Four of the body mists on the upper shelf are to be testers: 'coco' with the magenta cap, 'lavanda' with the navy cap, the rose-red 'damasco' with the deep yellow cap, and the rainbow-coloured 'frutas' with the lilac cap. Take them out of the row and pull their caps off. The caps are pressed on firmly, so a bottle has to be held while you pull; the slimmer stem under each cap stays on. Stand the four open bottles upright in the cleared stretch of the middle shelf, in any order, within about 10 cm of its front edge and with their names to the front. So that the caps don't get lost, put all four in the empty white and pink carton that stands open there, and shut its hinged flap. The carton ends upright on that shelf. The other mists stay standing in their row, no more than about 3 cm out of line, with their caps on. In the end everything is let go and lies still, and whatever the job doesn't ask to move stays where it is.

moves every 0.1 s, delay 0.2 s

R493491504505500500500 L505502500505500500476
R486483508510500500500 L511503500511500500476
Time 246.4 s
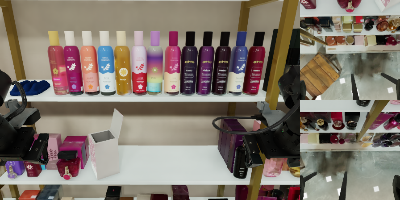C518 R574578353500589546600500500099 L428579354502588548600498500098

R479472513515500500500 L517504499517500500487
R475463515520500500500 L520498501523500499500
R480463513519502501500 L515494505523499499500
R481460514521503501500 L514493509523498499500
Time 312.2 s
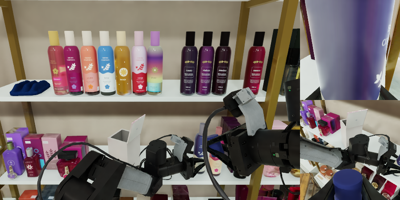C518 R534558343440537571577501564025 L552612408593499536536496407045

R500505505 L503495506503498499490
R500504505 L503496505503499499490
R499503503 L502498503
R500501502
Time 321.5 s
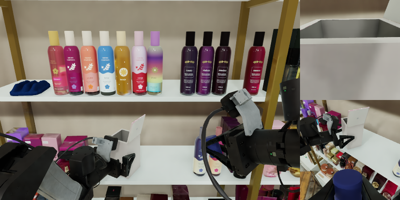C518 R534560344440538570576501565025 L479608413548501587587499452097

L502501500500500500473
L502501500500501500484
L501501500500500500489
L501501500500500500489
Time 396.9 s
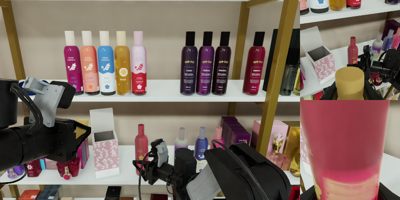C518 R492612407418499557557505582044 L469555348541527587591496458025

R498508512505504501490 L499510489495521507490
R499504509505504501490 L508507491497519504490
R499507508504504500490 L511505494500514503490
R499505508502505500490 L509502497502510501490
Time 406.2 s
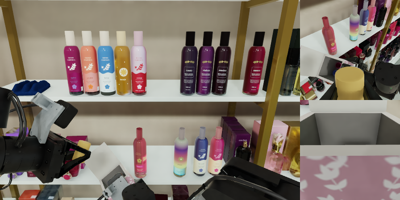C518 R483620377463523590576451543084 L469564344560541569576497436025

R494418496520496522490 L501493503504500500490
R495421497519497522490 L501495502
R506431492520495514490 L507506501501503501490
R517447487521493504490 L514516501499506502490
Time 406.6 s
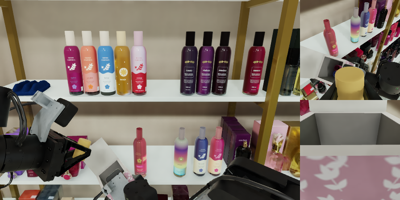C518 R482614377460517590576451543084 L469563345559539570577499436025

R526466483520491495490 L521528501497508503490
R530480483519491488490 L524534502496509503490
R530485485518491485490 L524535505497508503490
R527483483519490485490 L524534507498507503490
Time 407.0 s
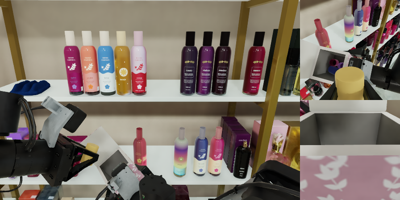C518 R487604372453506588572445542084 L474568344564541565572499430025

R515479487517492491490 L516522507499504503490
R513480487516491491490 L513517509500503502490
R513484488515492491490 L511514509
R514487487513492491490 L511516508500502501490
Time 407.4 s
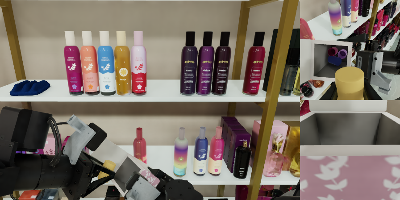C518 R496604368448506585558429540084 L482578345568546558566498425025

R515489490512494492490 L511515506
R511490491511494493490 L508512508
R509492492510494494490 L507512506
R507493492509495495490 L506511505
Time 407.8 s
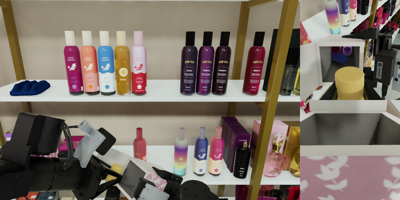C518 R501603365443505582546420537084 L485582347568546556564500423025

R505492495508496497490 L504509504
R505491495508497497490 L504509505
R505491496508497498490 L504510505
R507491495508497498490 L506512505
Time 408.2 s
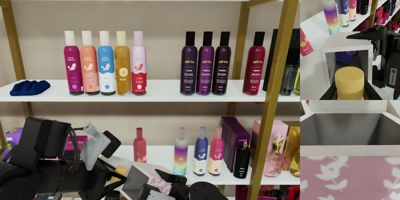C518 R504603363440507580538415536084 L487584349569545557563501423025

R506491497507497499490 L504511504
R504491498506498500490 L502508503
R501490499505498502490 L501506502
R500491499505499502490 L500505501
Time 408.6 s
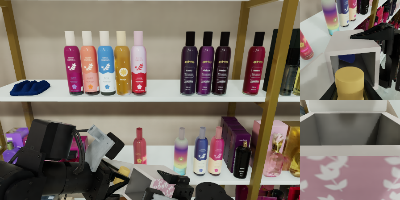C518 R506603361439507579533412534084 L489585350569545557564501423025

R500491500505499503490 L500507500
R500490501505500503490 L500507500
R500489501505500504490 L500506500
R500488501505500504490 L500504500
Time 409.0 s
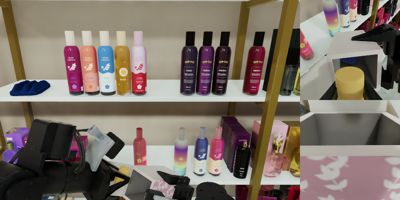C518 R506604361438508578532412535084 L489586350568545557564501423025

R500488501505500504490 L500502500
R500491502504500503490
R500494501503500502490
R500498501
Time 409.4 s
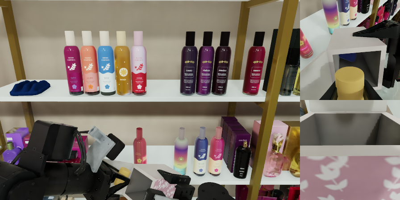C518 R506602361438505578533411532084 L489587350568546557564499423025

hold
R500502500
R500503500
R500502500
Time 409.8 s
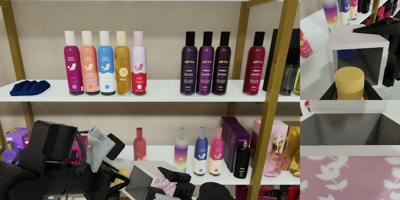C518 R506600361438502578535411530084 L489587350568546557564499423025

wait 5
L509505500502497502490
L519509501504493504490
L526512510504492503490
L525509524504490502490
L518510533505490500490
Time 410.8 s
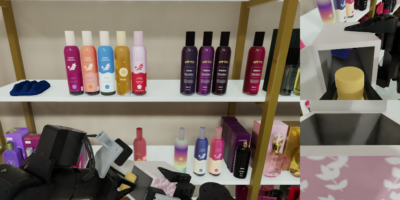C518 R506600361438502578535411530084 L494590348567548556563501423025

L516511531505492498490
L513506524506495496490
L511503519505497496490
L507497513505498496490
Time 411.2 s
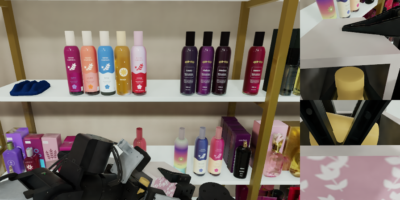C518 R506601361438503578534411530084 L500598355561552560568504427025

L505492508505499496490
L503491505504499497514
L502492504503499498514
L502493503503499498512
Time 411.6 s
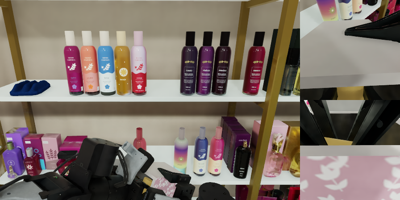C518 R506601361438503578534411531084 L502600358562549561569504428025

L502494503502500498500
L502495502
L501497501
L491491492
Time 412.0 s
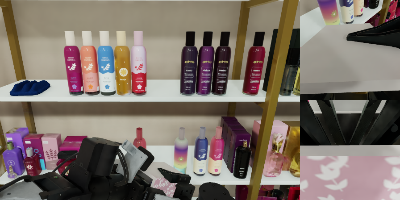C518 R506601361438503578534411531084 L502599359562548563570505428037

L481485482
L472480472500500500462
L467480467499500501462
L467488466497501502484
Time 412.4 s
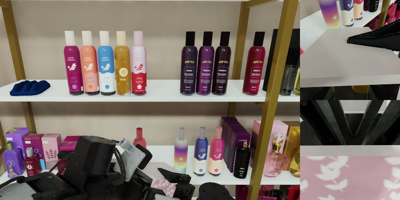C518 R506601361438503578534411531084 L500595356562545564570505429027

L477502474495502504500
L477503474494502505500
L475500472494503505500
L469492468495502504500
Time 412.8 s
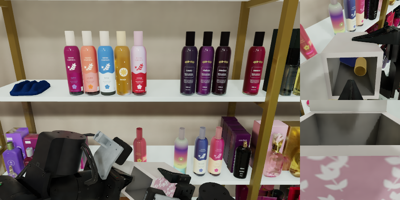C518 R506601361438503578534411531084 L492586348562541567571505430000

L476488473498503503500
L474488486498504502500
L469493498497504503500
L463494505497504503500
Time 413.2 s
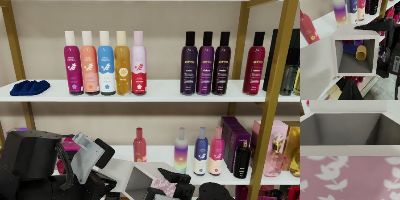C518 R506601361438503578534411531084 L483583342561543567572505431000

L470495508498508502500
L477494510499511501500
L481496515499512501500
L496501519499511500500
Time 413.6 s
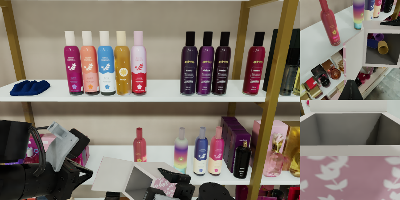C518 R506601361438503578534411531084 L469581348556545570576505436000

L511506521501511499500
L526510518502509499500
L532508516504507499500
L531505498503503499500
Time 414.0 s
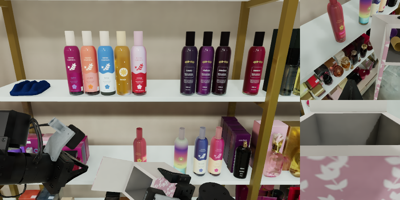C518 R506601361438503578534411531084 L465585357559549564573502432000

L526502484
L516497480502497500500
L517496477502497500500
L520500477501496500500
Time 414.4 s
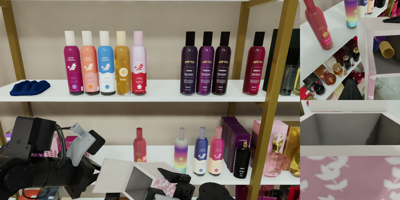C518 R506601361438503578534411531084 L477587356564547561568504426000

L518506481498497500500
L521509487498496500500
L523511494499494500500
L521511496499495500500
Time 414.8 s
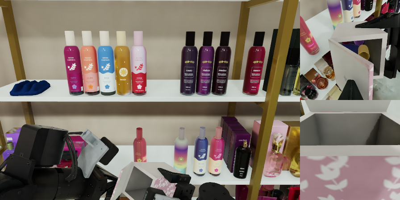C518 R506601361438503578534411531084 L485586348565546561566505425000

L518512504499495500500
L515511513500494500500
L518512515501495500500
L519512513501497499500
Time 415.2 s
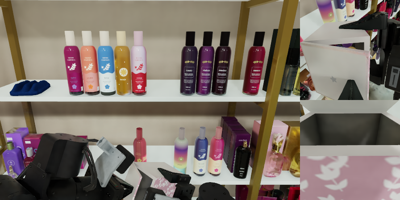C518 R506601361438503578534411531084 L493590346564547561567505426000

L514508512501497499500
L512505511502497499500
L508502508
R497499498 L505502505
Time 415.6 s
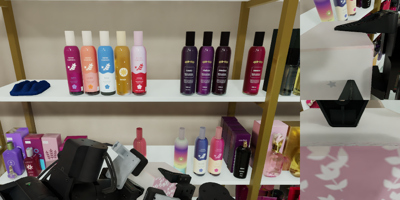C518 R507601362439503579535411530084 L499594349563548562568505427000

R494499496500497500490 L494496495
R493499495500496500490 L487491486
R493499495500496500490 L487491486
R498499499 L483492483
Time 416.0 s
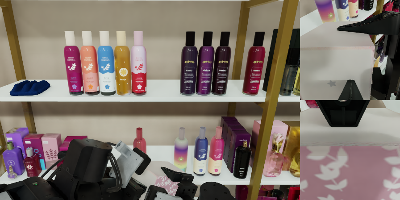C518 R508601362440503580535411530084 L500594350562546563570505428000

R504499503 L483498484497500502500
R506499505500504500490 L483500483496500503500
R506499505500504500490 L484499484497500503500
R505500505500503500490 L487500488497500502500
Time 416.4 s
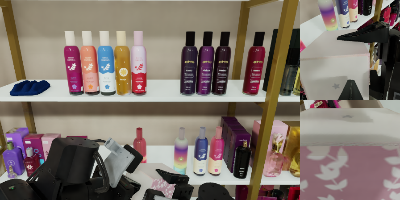C518 R505601360435503576533411532084 L497589346563543565570506428000

R504501504 L488500490497500502500
R503501503 L489499491497500502500
R502501502 L490497491
R501501501 L491495490
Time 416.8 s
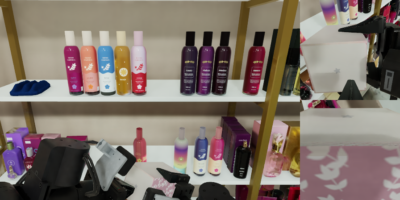C518 R505601361436503577534411531084 L493589343562545564570505429000

L491493490
L493491492
L494492494
L496493495
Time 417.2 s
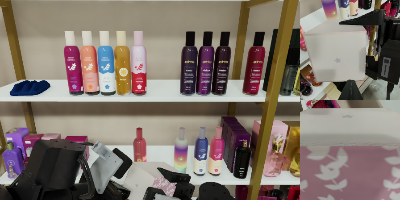C518 R506601361437503578534411531084 L491589341561546564570505429000

L497495496
L497494496
L498494496
L498494496
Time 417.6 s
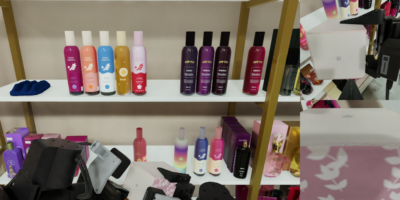C518 R506601361437503578534411531084 L491589341561547564570505429000

L498494497
L498496498
hold
hold
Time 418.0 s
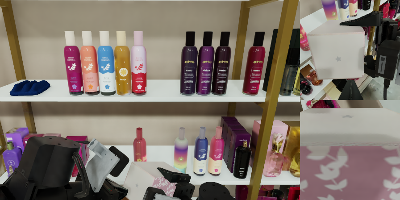C518 R506601361437503578534411531084 L490587340562546564570504429000

hold
hold
hold
hold
